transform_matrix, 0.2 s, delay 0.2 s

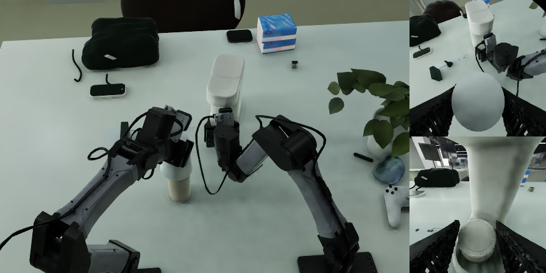R 501 -19 58, 99 3 -15, 3 -100 -1, 63. L 270 118 224, 68 -35 -65, -51 -86 -7, 68. Camera -509 113 1123, 66 -6 -75, -8 -100 0
right matrix: 0.146 0.027 0.989 0.501 -0.007 -1.000 0.028 -0.019 0.989 -0.011 -0.146 0.058; gripper: 0.063
left matrix: 0.532 -0.509 0.677 0.270 -0.378 -0.858 -0.348 0.118 0.758 -0.070 -0.649 0.224; gripper: 0.068

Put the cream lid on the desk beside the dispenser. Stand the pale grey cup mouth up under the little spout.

right matrix: 0.189 0.026 0.982 0.498 0.030 -0.999 0.021 -0.025 0.981 0.026 -0.190 0.037; gripper: 0.080
left matrix: 0.541 -0.510 0.669 0.270 -0.380 -0.858 -0.346 0.119 0.750 -0.067 -0.658 0.221; gripper: 0.061
